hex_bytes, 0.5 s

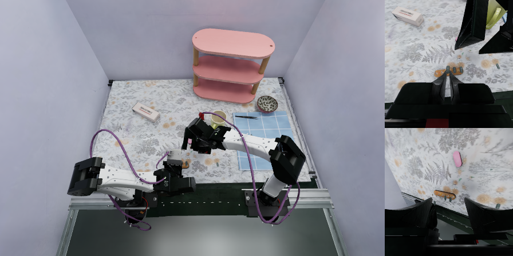R -18 853 391, -42 83 36, 89 45 -1, 88. L -89 860 325, 7 41 91, 100 3 -9, 6. Camera 949, -1 86 51, 100 1 0

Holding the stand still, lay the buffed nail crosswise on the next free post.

6EB8038D57DF873BD80816F58488448677FC7C5FB7
